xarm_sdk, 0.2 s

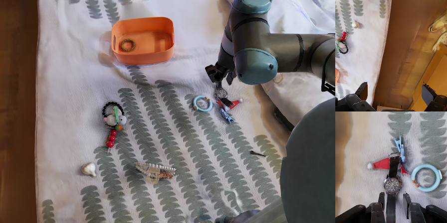R 465 -321 72, 0 1 -100, 10 99 0, 33. L 375 321 430, 48 1 -88, 1 100 2, 88. Camera 144 3 760, 39 -17 -91, -39 -92 0
right.set_servo_cartesian([464.6, -320.7, 72.4, 179.7, -0.3, 174.1])
right.set_gripper_position(317)
left.set_servo_cartesian([375.3, 320.9, 429.6, 179.0, 28.6, 178.7])
left.set_gripper_position(850)

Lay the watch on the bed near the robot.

right.set_servo_cartesian([462.8, -320.6, 69.1, 179.7, -0.3, 173.8])
right.set_gripper_position(541)
